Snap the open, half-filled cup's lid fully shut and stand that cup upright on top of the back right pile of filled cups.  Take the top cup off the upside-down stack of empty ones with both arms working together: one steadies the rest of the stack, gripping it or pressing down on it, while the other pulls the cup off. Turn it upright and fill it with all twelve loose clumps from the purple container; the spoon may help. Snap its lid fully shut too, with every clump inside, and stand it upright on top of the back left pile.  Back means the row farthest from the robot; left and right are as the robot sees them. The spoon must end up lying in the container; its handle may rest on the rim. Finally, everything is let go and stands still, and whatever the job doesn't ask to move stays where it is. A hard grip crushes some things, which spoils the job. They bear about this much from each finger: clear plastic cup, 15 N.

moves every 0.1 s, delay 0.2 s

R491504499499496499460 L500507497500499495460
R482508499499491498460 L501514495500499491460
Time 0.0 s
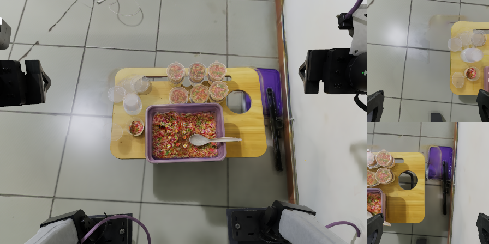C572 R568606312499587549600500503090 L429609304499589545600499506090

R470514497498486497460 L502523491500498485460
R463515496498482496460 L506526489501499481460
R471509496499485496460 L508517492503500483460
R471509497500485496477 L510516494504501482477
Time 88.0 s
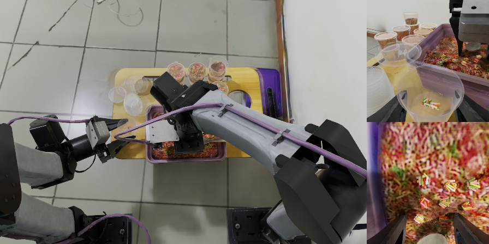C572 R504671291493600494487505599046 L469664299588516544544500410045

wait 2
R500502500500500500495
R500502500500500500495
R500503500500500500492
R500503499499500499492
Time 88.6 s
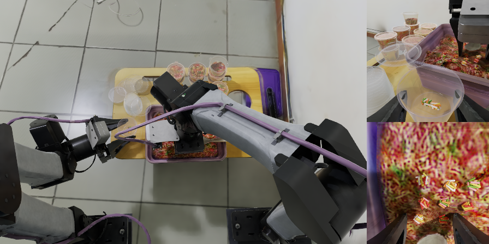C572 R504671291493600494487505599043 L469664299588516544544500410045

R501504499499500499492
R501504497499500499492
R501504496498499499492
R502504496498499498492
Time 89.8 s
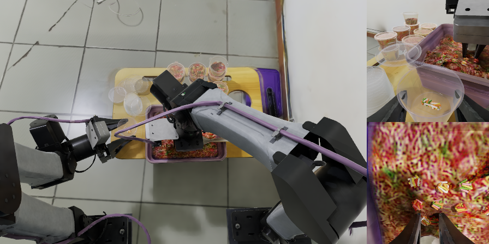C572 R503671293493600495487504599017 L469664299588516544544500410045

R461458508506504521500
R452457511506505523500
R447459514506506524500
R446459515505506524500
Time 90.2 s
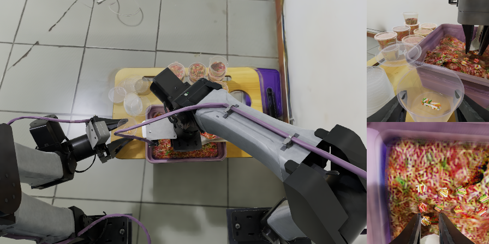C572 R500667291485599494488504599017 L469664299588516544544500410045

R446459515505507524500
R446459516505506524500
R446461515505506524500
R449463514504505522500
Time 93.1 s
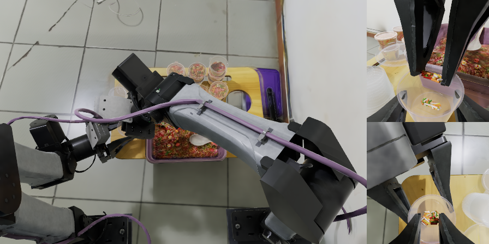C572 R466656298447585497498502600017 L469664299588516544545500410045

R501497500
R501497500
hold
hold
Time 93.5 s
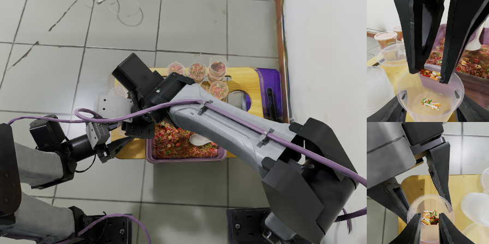C572 R467655298447585498499501600017 L469664299588516544545500410045

hold
R501502500
hold
R501502500
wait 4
R507498498500499499519
R514495497500499498519
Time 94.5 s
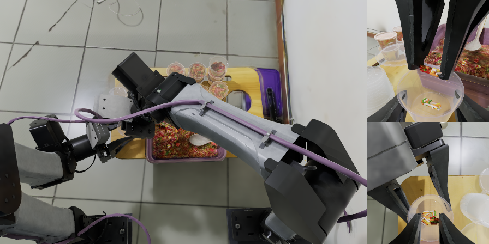C572 R466654298447585498499501600017 L469664299588516544545500410045

R527492495501498495512
R538490494501497492500
R547503492502496487500
R550517489502495482500
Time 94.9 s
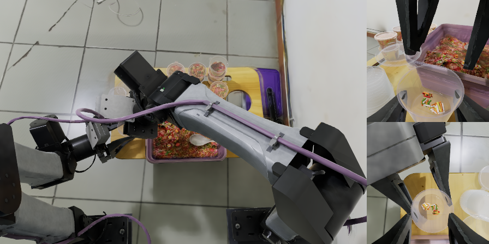C572 R469652297448585499498500600035 L469664299588516544545500410045

R543524487501495482500
R544527487501494481500
R543524490502494482500
R541520491503495484500
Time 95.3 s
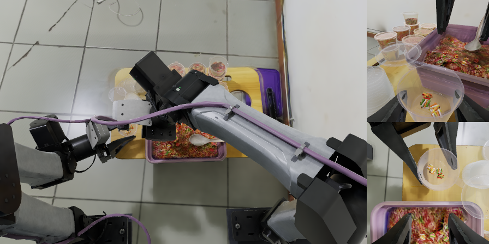C572 R480653296457590500495498600035 L469664299588516544545500410045

R536519493502495485500
R531518493501496486500
R528517494501496487500
R523515494500497490500
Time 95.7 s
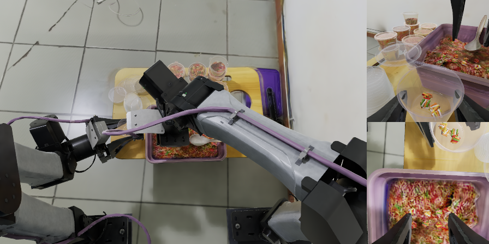C572 R490658294471596501490496599035 L469664299588516544545500410045

R518515494498498492500
R514514494497499493500
R512515494496499494500
R512518493495499493500
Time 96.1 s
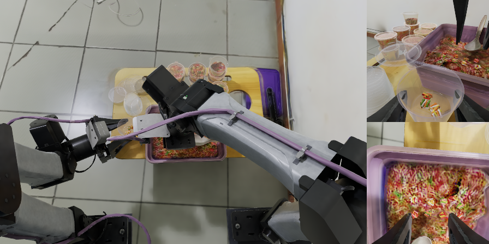C572 R494661293478597502487495599035 L469664299588516544545500410045

R512521492494499493500
R513523492493499492500
R512521492494499493500
R512517493495499494500
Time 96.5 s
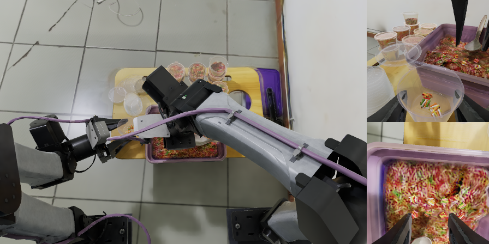C572 R495663293480598501487496599035 L469664299588516544545500410045

R511513493496499494500
R510512494496499495500
R510512494496499495500
R510512493496499495500
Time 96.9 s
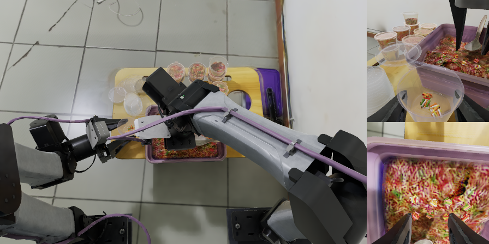C572 R496664293481598500487497599035 L469664299588516544545500410045

R509511494496500495500
R507507495497500497500
R503503498
hold
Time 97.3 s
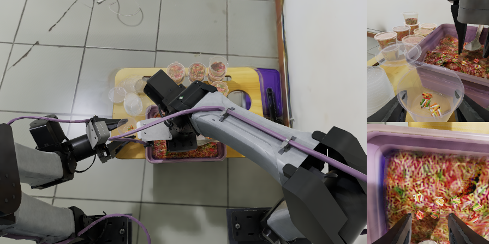C572 R497667292484599498486500599035 L469664299588516544545500410045

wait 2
R500502499499500499500
R501505498
R501506498498500498500
R501507498
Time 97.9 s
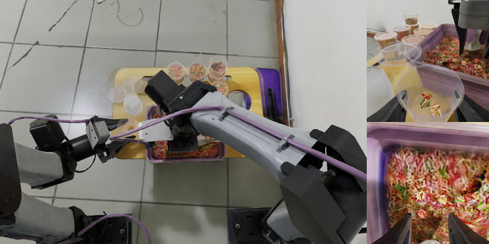C572 R498668291486599496486502599035 L469664299588516544544500410045

R501508499498500498500
R500506499
R500504500
R499502500
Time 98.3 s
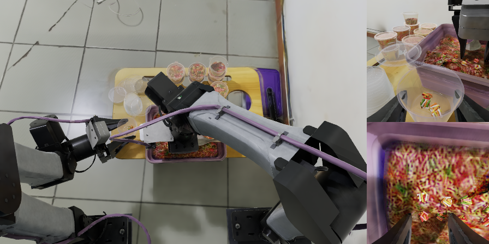C572 R499669291488599494487504599035 L469664299588516544545500410045

hold
hold
R499502500500500500495
R499503500499500499495
R499503500499500499492
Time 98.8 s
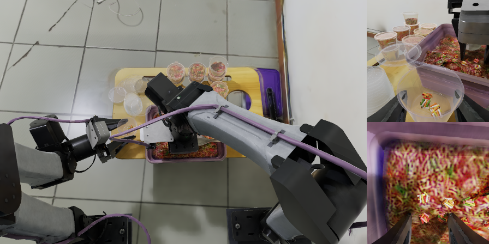C572 R499670291489599494487505599034 L469664299588516544545500410045

R499503500499500499492
R499503499499500499492
R499503499499500499492
R499503498499500499492
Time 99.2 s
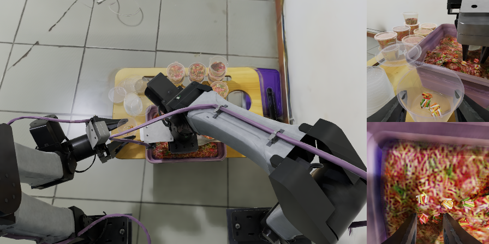C572 R499671291489599494487505599024 L469664299588516544544500410045

R500503498498500499492
R498495500501500502492
R496486502503501505495
R485475504504502511495
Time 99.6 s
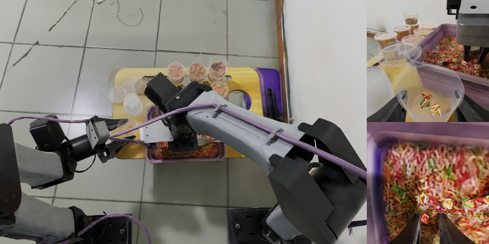C572 R499671291489599494487505599018 L469664299588516544544500410045

R474463507506503517506
R462457509506504521500
R452455513505505524500
R450458514504505524500
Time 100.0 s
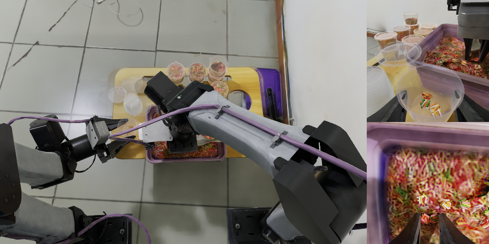C572 R498669291487599494487504599018 L469664299588516544545500410045

R445457513503506526500
R441456512503506527500
R441456512503505527500
R445458511503505525500
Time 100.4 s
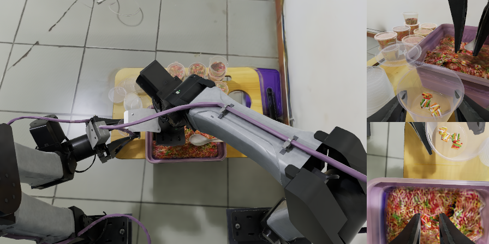C572 R486660294467594497492500600018 L469664299588516544544500410045

R454464510502504521500
R465471508501503516500
R471482507501502512500
R476489505500501509500
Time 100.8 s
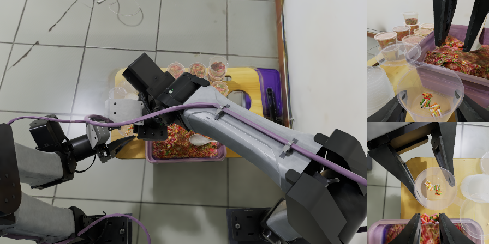C572 R474653297452588500497498600018 L469664299588516544544500410045

R480491504500501507500
R483491503501500506500
R485489504502500506500
R485489504502500506500
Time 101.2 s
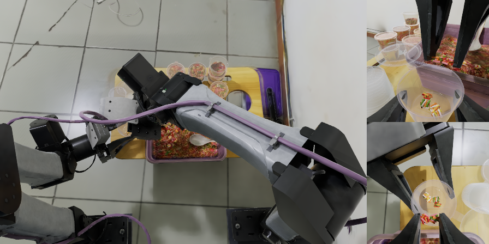C572 R471655297450587498498501600018 L469664299588516544544500410045

R486491504501500506500
R486491504501500505500
R487491504501500505500
R487489504502500506500
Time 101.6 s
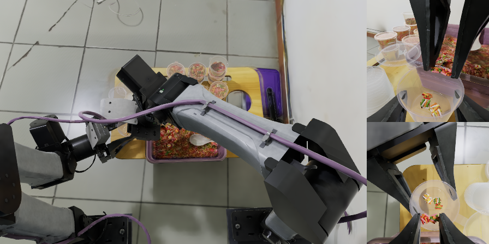C572 R470657297451587497498502600018 L469664299588516544545500410045

R488488503502500506500
R489488502502500505500
R490487502502500505500
R490487502502500505500
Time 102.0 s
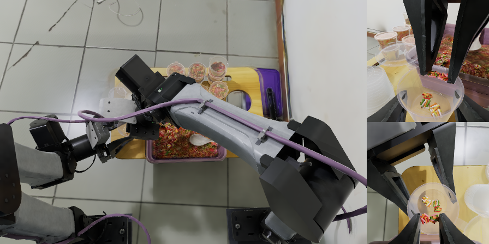C572 R469658297451587497498503600018 L469664299588516544545500410045

R490487502502500505500
R490488502502500505500
R491488503502500505500
R494490503502500504500
R497493502
R499495501
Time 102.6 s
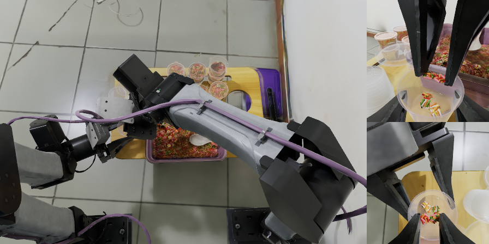C572 R467656298449586497498502600018 L469664299588516544545500410045

R500496500
R500496500
R501496500
R501497500
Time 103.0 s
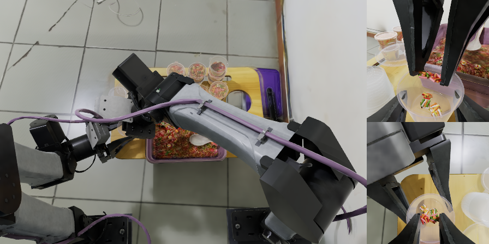C572 R467656298448585498498501600018 L469664299588516544545500410044

R501497500
hold
hold
R501502500
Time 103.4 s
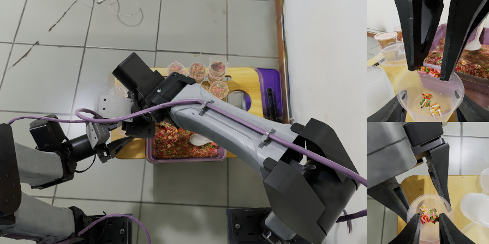C572 R467655298447585498498501600018 L469664299588516544545500410044

hold
R501502499
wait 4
R509497500501498498531
R518493501502496497531
R528491502505492495519
R536491503508487493500
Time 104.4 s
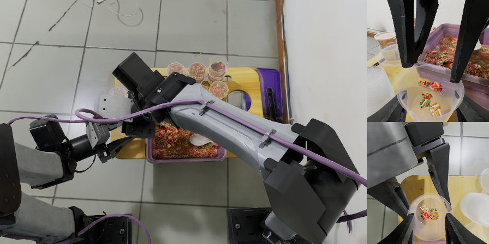C572 R467654298447585498497501600038 L469664299588516544545500410044

R537500504510483490500
R535510502511479487500
R533518502512477485500
R533520503513477485500
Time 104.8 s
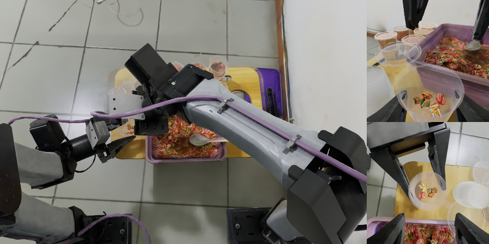C572 R475650299450587499486493599048 L469664299588516544545500410044

R533520505514477484500
R535521505514477484500
R535520504514476484500
R536520505514476484500
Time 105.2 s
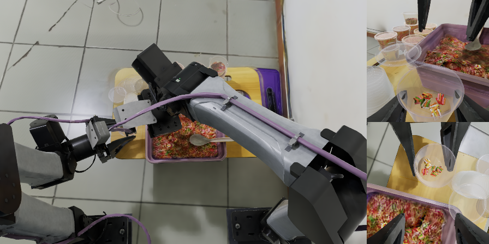C572 R482654300459591501465483592048 L469664299588516544545500410044

R533518504514478485500
R529517504513479486500
R523517503508485488500
R517516503504491490500
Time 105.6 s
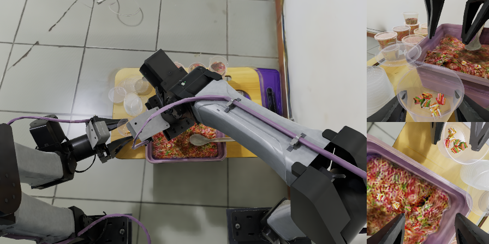C572 R490659300470595506443477579048 L469664299588516544545500410044

R513516502501495492500
R512518501498498493500
R513521499497499492500
R513524499496499492500
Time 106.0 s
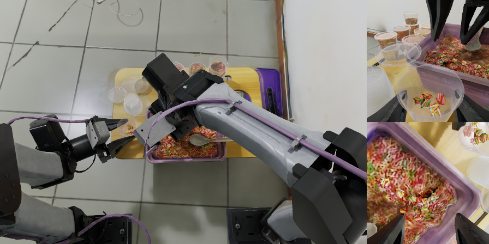C572 R492660301474596508435476572048 L469664299588516544545500410044

R513524498495499492500
R513521498496499493500
R512518498496500493500
R511516498497500494500
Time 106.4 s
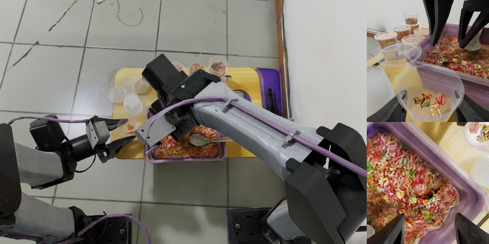C572 R493662301475597507434478572048 L469664299588516544545500410044

R511515498497500494500
R511515498497500494500
R511515498497500494500
R510513497497500495500
R508509497498500496500
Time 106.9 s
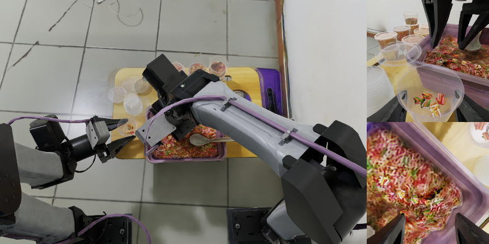C572 R493663302476597507434479572048 L469664299588516544545500410044

R505503498
R502501499
hold
hold
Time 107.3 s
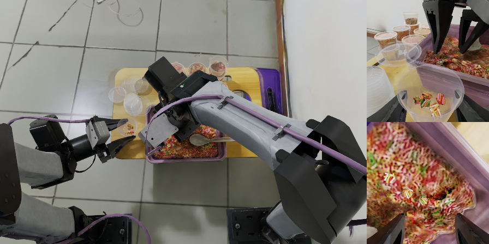C572 R495667301480598505433483572048 L469664299588516544545500410044

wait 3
R500502499
R501505499499500499500
R502506499
R502508499498500498500
R502508499
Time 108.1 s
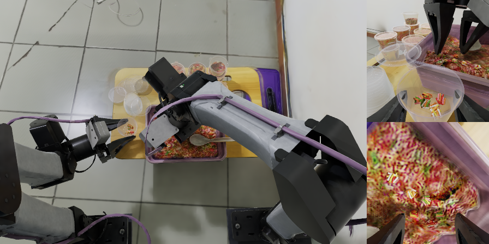C572 R496668301481598504433484572048 L469664299588516544545500410044

R501506499
R500503499
hold
hold
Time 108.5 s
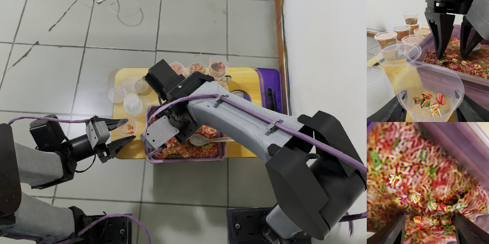C572 R497670300483599502432487573048 L469664299588516544545500410044

hold
R499501501500500500495
R499501501500500500495
R500502501499500500492
R500502500499500499492
R501503499499500499492
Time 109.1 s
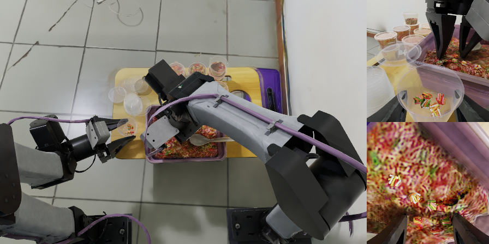C572 R496670300483599502433487573043 L469664299588516544545500410044

R502503498498500499492
R503504497498500498492
R503505496497500498492
R504505495497500497492
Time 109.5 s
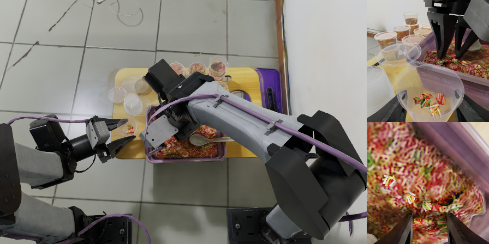C572 R496670301482598504433485572031 L469664299588516544545500410044

R505505495496500497492
R505505494496500497492
R506505494496500497492
R506506493496500497492
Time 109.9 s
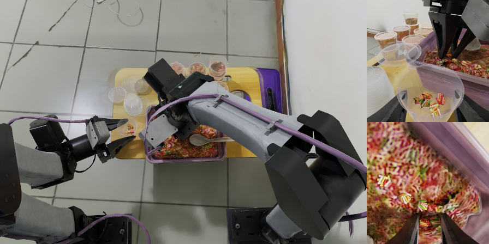C572 R495670302481598504433484572020 L469664299588516544545500410044

R506506493496500497492
R504497494498500499495
R503488495500501501495
R497479495500505505506
